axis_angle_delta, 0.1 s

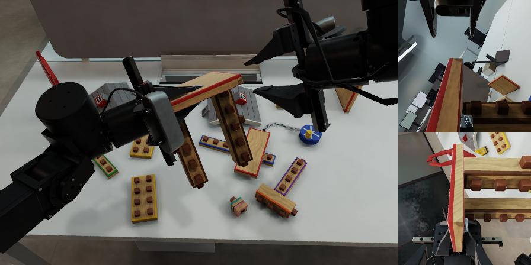R 325 -64 434, 46 72 -53, -46 -32 -83, 39. L 338 23 390, 44 -89 9, -47 -31 -83, 16. Camera -1 -1 701, 64 4 -77, 2 -100 -3

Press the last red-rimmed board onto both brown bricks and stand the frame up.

right position: 0.2 0.0 -0.1; rotation: -0.99 -0.14 0.05 0.2; gripper: 3.9
left position: 0.0 0.0 0.0; gripper: 0.0
